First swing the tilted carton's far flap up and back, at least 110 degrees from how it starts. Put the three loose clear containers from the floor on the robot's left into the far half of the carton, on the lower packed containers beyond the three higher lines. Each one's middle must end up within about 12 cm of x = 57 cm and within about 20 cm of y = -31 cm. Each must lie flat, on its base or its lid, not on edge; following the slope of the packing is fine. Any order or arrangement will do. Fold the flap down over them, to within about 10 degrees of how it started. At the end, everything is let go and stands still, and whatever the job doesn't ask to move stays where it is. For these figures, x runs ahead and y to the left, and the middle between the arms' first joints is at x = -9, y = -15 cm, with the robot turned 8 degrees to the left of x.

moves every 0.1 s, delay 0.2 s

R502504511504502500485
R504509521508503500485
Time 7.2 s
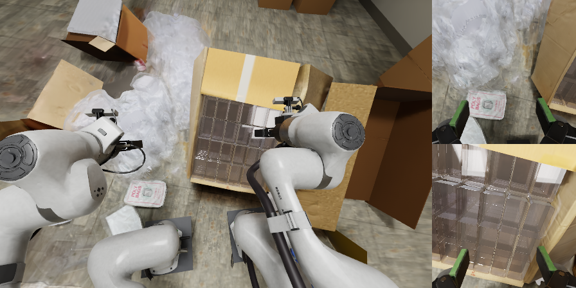C564 R559631330496586550599498512091e559590178 L420634311495588547599499512091e455591165

R507517540516507501461
R511524554521510501472
R515529561523511501460
R518532563523512500460
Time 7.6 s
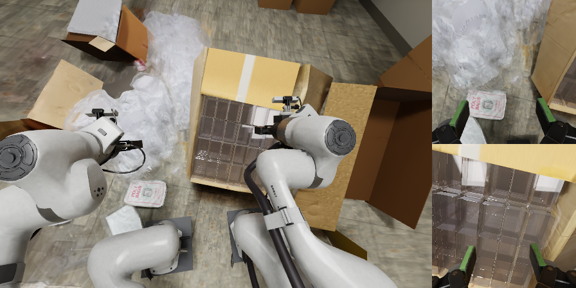C564 R558633337496580559600498509070e559588181 L420634311495588547599499512091e455591165

R517529557519511500460
R515526551516510499462
R512519541512508499466
R510514533509506500476
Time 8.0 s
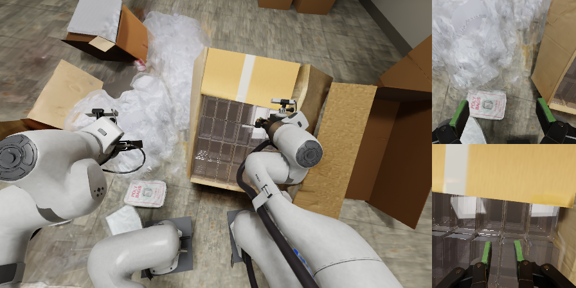C564 R561640353501564577600499498029e556577194 L420634311495588547599499512091e455591165

R507508522505504500487
R506501514503503500500
R505495510503502500500
R505492507503502500500
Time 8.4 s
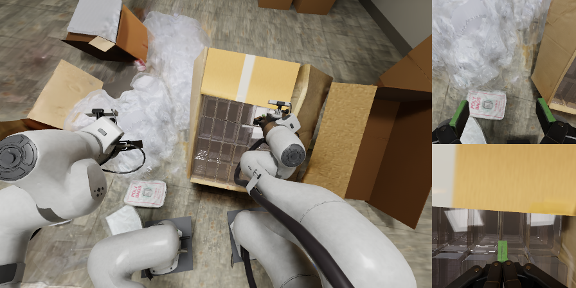C564 R563646361505558582600499494000e552568211 L420634311495588547599499512091e455591165

R504493505
R504494505
R504496504
R503498503
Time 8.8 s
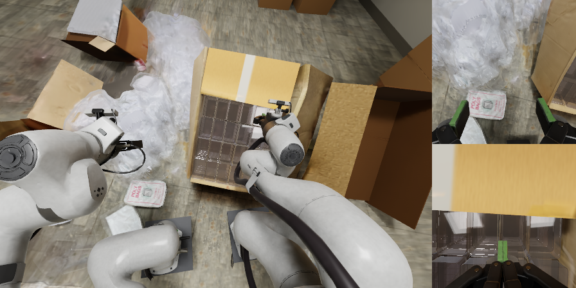C564 R563645362506556583600500493000e552567213 L420634311495588547599499512091e455591165

R502499502
hold
hold
hold
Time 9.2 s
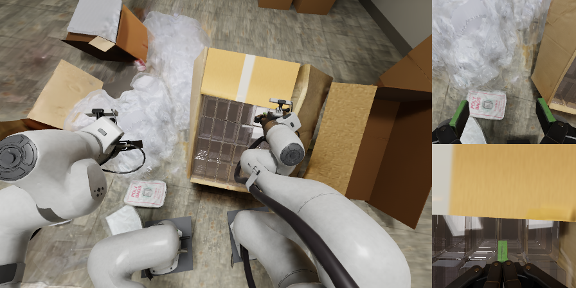C564 R564645363507555583600500492000e551567214 L420634311495588547599499512091e455591165

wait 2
R500507509 L488504496500496500500
R501513519 L475508493499491500500
R502522532 L452515486499483499500
R504529543 L433521481498476499500
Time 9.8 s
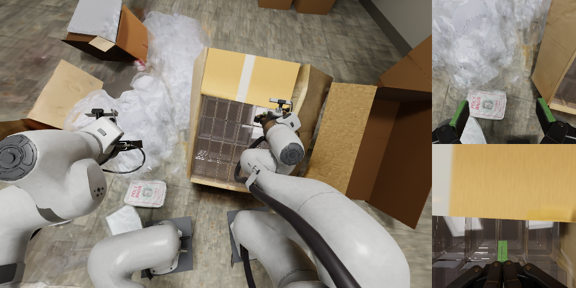C564 R564645363507555583600500492000e551566216 L420634310495588547599499513091e456590165

R504531546 L421526478498472500500
R504531545 L416528477498469500500
R504525538 L416529476498468500500
R503518530 L416530475497468499500
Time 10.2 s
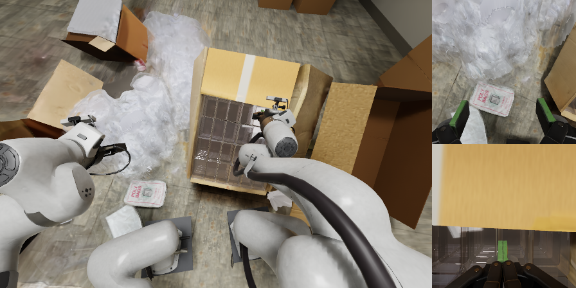C564 R564651372507555583600500491000e552563231 L402639305486589543594498533091e463588170

R503510519 L418531471497469499500
R502503511 L419532468497469499500
R502490503 L422532462497469499500
R501479497 L424532458497470498500
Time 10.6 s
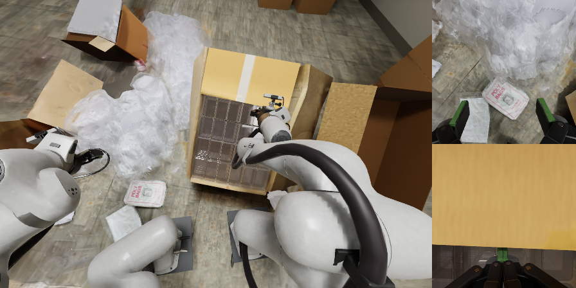C564 R565657380507556583600502491000e553563246 L378648296475590535580498561091e469581181

R500466490 L429532452498471498500
R499458482 L432532447498472498500
R498448475498499498500 L437532442498474499500
R497437472 L442533438498475499500
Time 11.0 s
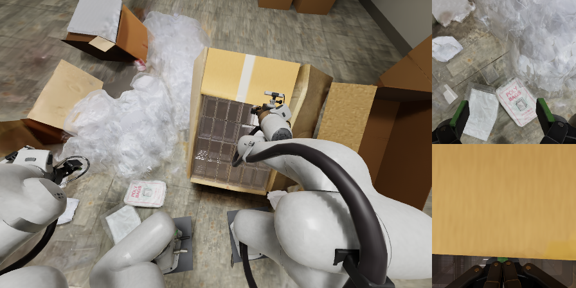C564 R565654382507555583600502491000e553563244 L357658282469592525559498581091e468573194

R496425473 L447533434498476499500
R496417475503498499500 L451533431499477499500
R497410481503498499500 L453533430499477499500
R498406487503498499500 L454534429499478499500
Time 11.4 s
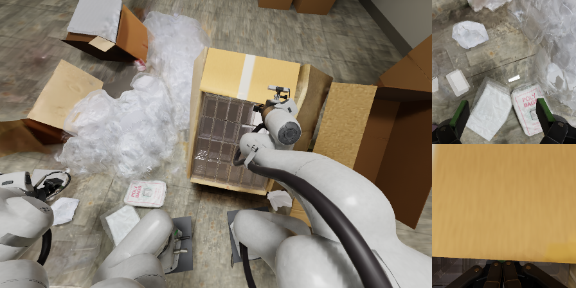C564 R564642376508558581600500491000e551564227 L342669262466593515537498593091e462567205

R499408496 L456533432498479499500
R500412503 L457532435498480499500
R501422511 L461528444498483499500
R502428517 L464524452498485499500
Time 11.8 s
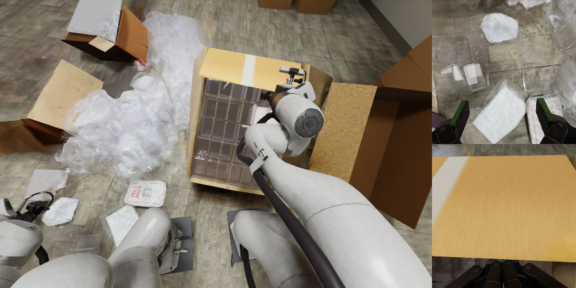C564 R564616373508555583600501490000e550568210 L331679241465593508517498599091e452564211

R505433526498498499500 L471518465499488499500
R507435533498498499500 L476512475499490500500
R509441543497498499500 L483506486500493501500
R511445551497498498500 L489502494500496501500
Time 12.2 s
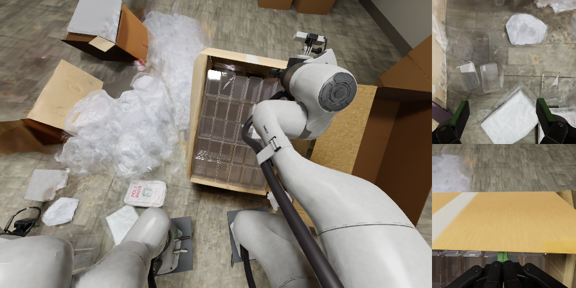C564 R564594377508554584600501490000e551568210 L323686226467594501504500600091e441563216

R511450559497498498500 L493499498501497501500
R512455565497498498500 L495497499501497501500
R512463567497498498500 L495496500502497501500
R512470566497498498500 L496497500502497501500
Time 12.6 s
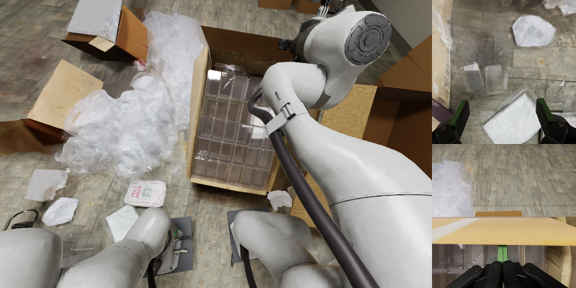C564 R566577390508554584600501490000e552565222 L321688224467594499501501600091e437563218

R510478560497498499500 L497497500
R509482553497498499500 L498499501
R507487541498498499500
R505489531498498498500
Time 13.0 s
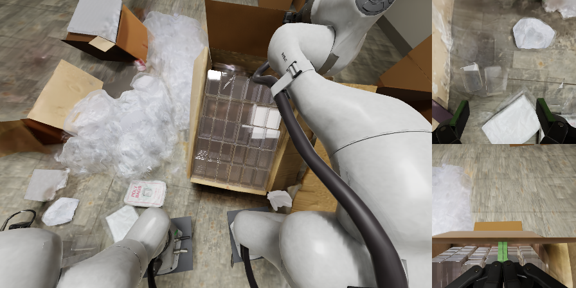C564 R569569407508554584600501490000e554563239 L320688223466594500499500600091e437563218

R503492518498498498500
R501494509498498498500
R500495502498498499500
R500496499497498499500
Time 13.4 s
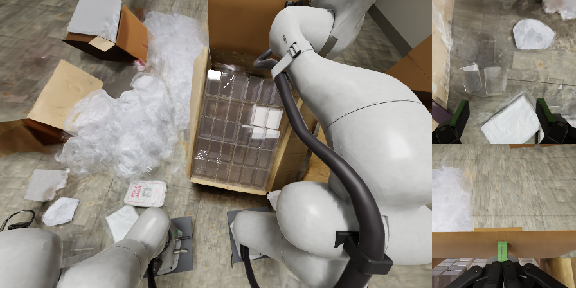C564 R571567416508554584600501490000e555563250 L320687223466594500498500600091e437563218

R500497497497498499500
R500498497497498498500
R500498498
hold
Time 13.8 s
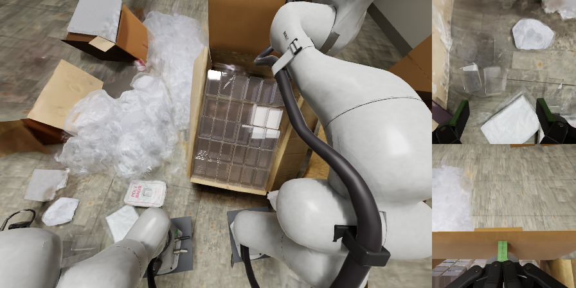C564 R571566417507555583600501491000e555563251 L320688224466594500498500600091e436563218

hold
hold
hold
hold
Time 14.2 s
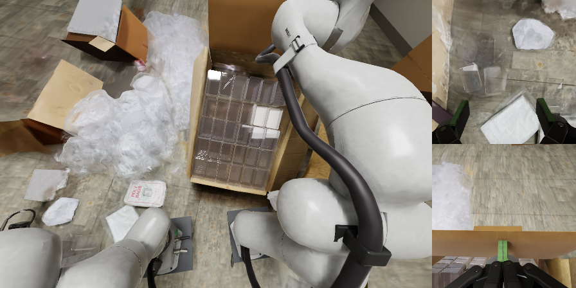C564 R571565417507556583600499492000e555563251 L320688224466594500498500600091e436563218

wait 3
R510501492500498500500 L502508507500501499500
R519503485500496500500 L505517514500501498500
R538506470499493500500 L510534527499502495500
R550510455498491500500 L514548538499502493500
R559513442497488500500 L518560547499503491500
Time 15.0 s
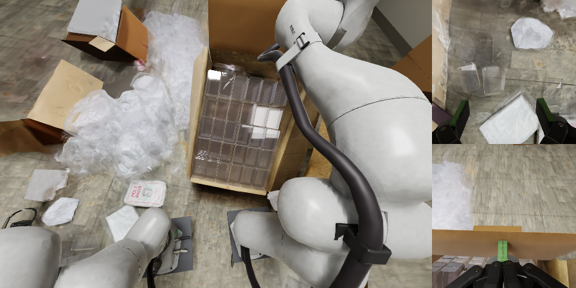C564 R574566416505556583600499495000e556563250 L320689226467594500499499600091e434564220

R561515434496487500500 L519567551499503490500
R560516431496486500500 L520570552498504490500
R558516432497485500500 L519570550498505490500
R556517435497485500500 L516569549497506490500
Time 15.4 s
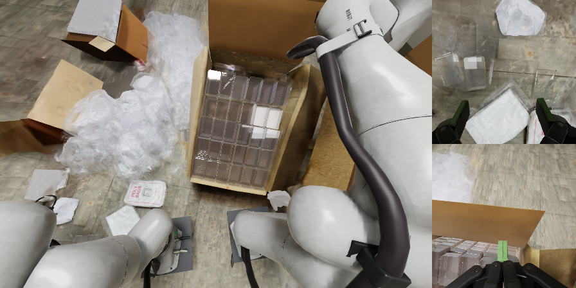C564 R594568404496559581600499505000e559563244 L325705240475597502499498600091e424566229

R556517438498485501500 L514568549498506490500
R553516444498486501500 L513568549498506490500
R550514449498487501500 L512569549499506490500
R542509459498489500500 L511565544499506491500
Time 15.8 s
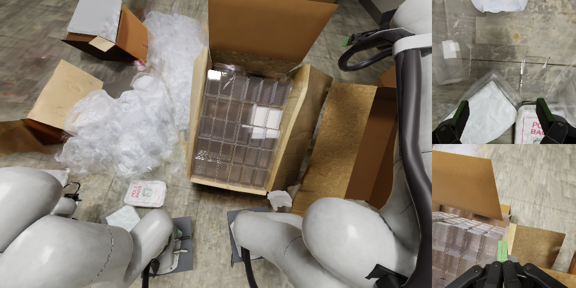C564 R615572385485562577598499520000e563563237 L332724256486599501502499600091e410573243

R536506468499491500500 L509561541500505492500
R527505480499494500500 L507552535500504493500
R521505489498496499500 L506544530501503494500
R513504497 L504532523501502495500
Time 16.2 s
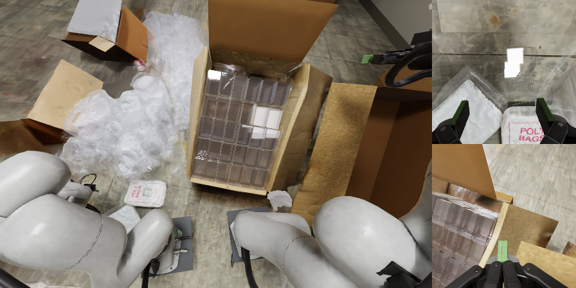C564 R628575371475563574595500532000e567564235 L336742270494600499507501600091e399583255

R507503501 L503523518501501496500
R504502502 L502513511501500497500
R504502501 L503506507502500497500
R504503500 L504502505502500497500
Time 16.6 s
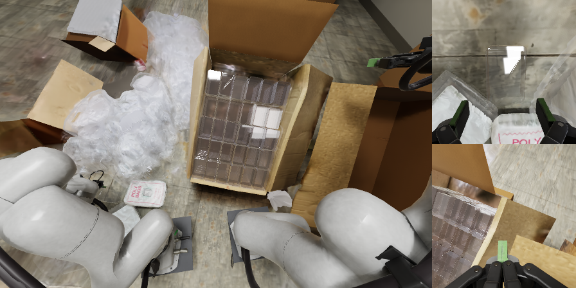C564 R631575369474564572594499535000e567564237 L337752276498600499509501600091e394591261

R504503499 L505500504502500497500
R503502499 L505500503502500497500
R502501500 L506500503501500497500
L505500502
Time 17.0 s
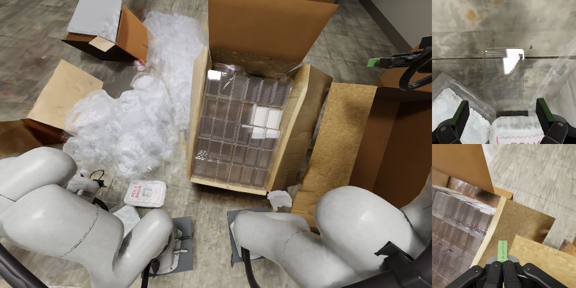C564 R632575369474564572594499535000e568564238 L337753277498600499509501600091e393592261

L504499501
L502499501
hold
hold
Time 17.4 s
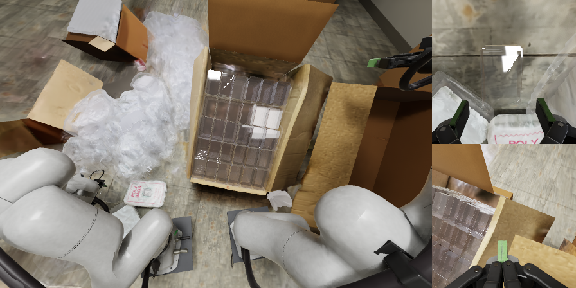C564 R632576369474564572594499535000e568564238 L338753278500600500509500600091e392592261

hold
hold
hold
hold
L500498499
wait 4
